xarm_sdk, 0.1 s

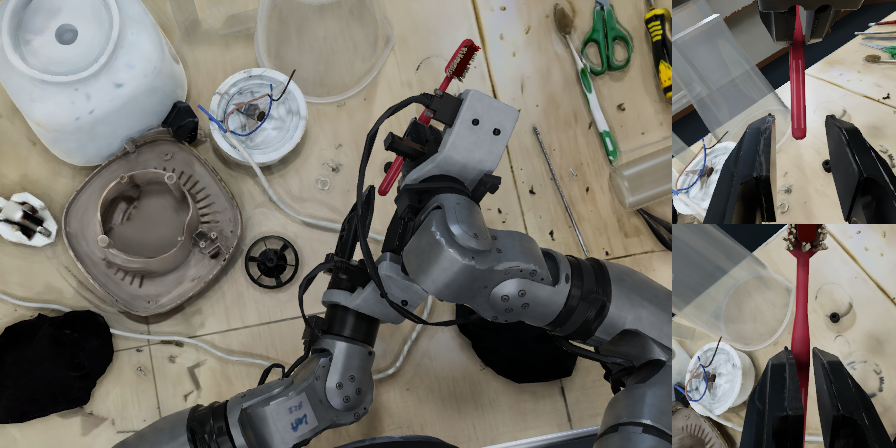R 349 -82 163, 76 -6 -65, -39 -83 -39, 10. L 294 -40 133, 91 -40 -8, -40 -83 -40, 28. Camera 113 30 964, 20 -3 -98, -14 -99 0
right.set_servo_cartesian([348.8, -82.0, 163.2, -149.1, -40.9, -46.7])
right.set_gripper_position(110)
left.set_servo_cartesian([293.8, -40.2, 133.4, -100.7, -65.9, -104.0])
left.set_gripper_position(297)

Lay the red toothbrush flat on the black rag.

right.set_servo_cartesian([348.8, -82.1, 163.1, -149.1, -40.9, -46.8])
right.set_gripper_position(0)
left.set_servo_cartesian([304.8, -43.3, 129.7, -103.0, -66.0, -101.7])
left.set_gripper_position(296)
